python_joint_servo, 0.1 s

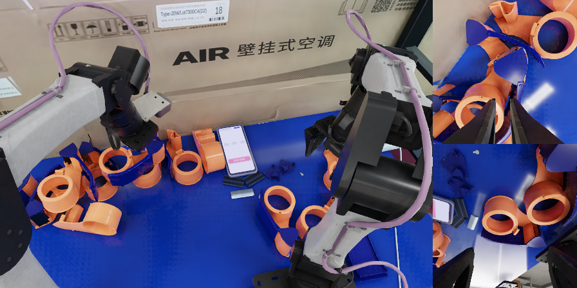R joints -33 90 72 -85 -11 32, 199 -321 162, -9 28 -96, -92 -40 -3, 66. L joints -29 98 81 -55 -4 21, 342 55 167, 29 -9 -95, -73 -66 -16, 12. Camera -123 -21 733, 59 -13 -80, -21 -98 0
right.servo_j([-0.577, 1.572, 1.250, -1.480, -0.187, 0.561])
right.gripper.move(0.066)
left.servo_j([-0.499, 1.717, 1.421, -0.967, -0.063, 0.370])
left.gripper.move(0.012)

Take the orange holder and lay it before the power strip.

right.servo_j([-0.577, 1.572, 1.250, -1.480, -0.186, 0.561])
left.servo_j([-0.421, 1.623, 1.302, -0.874, -0.120, 0.244])
left.gripper.move(0.035)
